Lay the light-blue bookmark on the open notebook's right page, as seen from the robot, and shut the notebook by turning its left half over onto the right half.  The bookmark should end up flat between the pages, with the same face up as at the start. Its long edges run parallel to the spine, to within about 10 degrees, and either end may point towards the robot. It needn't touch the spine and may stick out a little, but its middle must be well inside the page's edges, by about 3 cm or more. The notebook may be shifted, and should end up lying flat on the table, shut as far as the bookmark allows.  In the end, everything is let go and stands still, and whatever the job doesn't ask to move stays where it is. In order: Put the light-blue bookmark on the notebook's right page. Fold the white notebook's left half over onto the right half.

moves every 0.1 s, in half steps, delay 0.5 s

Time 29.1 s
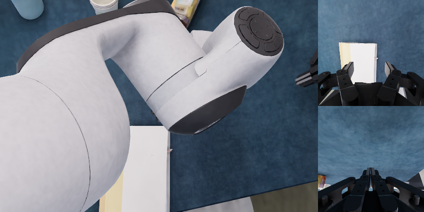C569 R584705343431571486519499402002e570573291 L513686315476597500597524499060e459561241

hold
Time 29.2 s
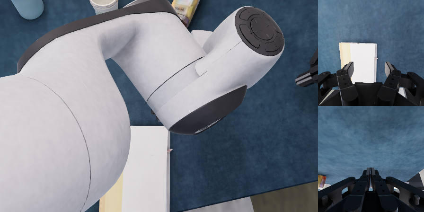C569 R584705343431571486519499402002e570573291 L513686315475597500597525499060e459561242

done
